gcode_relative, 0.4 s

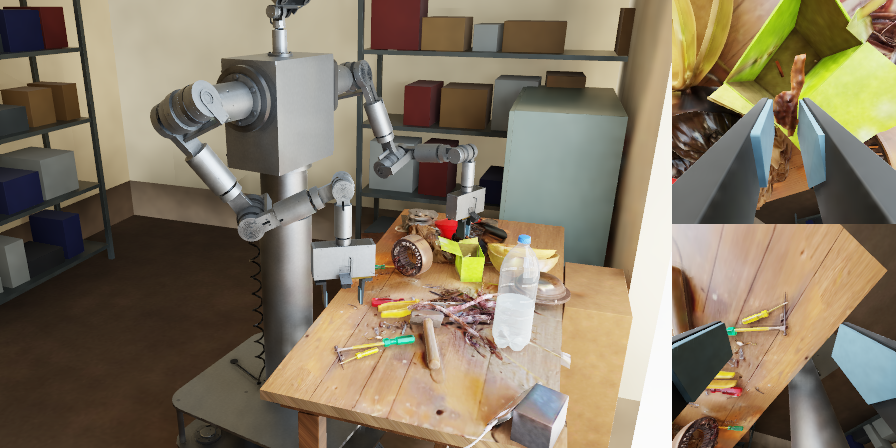R 327 -207 184, 0 0 -100, -76 -65 0, 82. L 403 493 144, 0 0 -100, -31 -95 0, 17. Base. Camera 996 -1390 879, -47 81 -34, 86 50 0

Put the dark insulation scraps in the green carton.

T2 G91 G1 X28.2 Y-10.3 Z-48.8 A-0.1 B-0.3 C-0.2 S14.2
M100 (base) 0.0 0.0 -0.1
